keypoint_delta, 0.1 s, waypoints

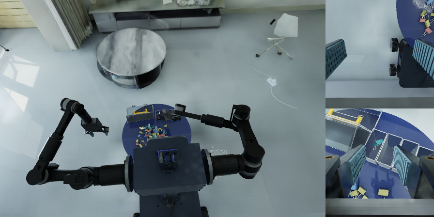R -44 1357 742, -32 79 52, 88 4 47, 40. L -453 1164 484, 1 100 -1, 100 -1 8, 84. Camera 1478, -2 86 51, 100 2 0

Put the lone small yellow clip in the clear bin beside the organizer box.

R494466510532536452545534446 L500500500500500500500500500
